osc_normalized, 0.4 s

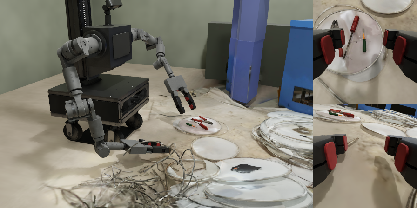R 417 -92 38, 66 71 -26, 75 -64 15, 106. L 467 360 146, 55 -28 -79, -49 -87 -3, 106. Camera 941 -1677 952, -32 88 -34, 94 34 0

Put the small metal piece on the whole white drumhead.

[-0.008, -0.009, 0.001, -0.002, -0.004, 0.002, -0.99, 0.000, 0.000, 0.000, 0.000, 0.000, 0.000, -1.00]
